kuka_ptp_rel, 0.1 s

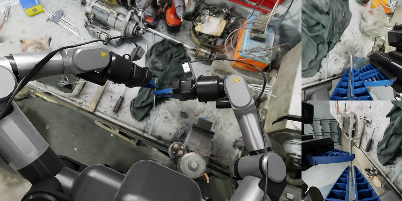R joints -75 -36 54 -61 45 -73 98, 387 90 190, -31 87 -39, 13 -37 -92, 9. L joints 53 139 49 -109 -13 -30 -107, 407 112 191, 23 -64 -73, 25 -69 68, 4. Camera 141 10 996, 25 11 -96, 40 -92 0

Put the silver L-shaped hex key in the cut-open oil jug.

R: GRIP(23.2)
L: GRIP(0.0)
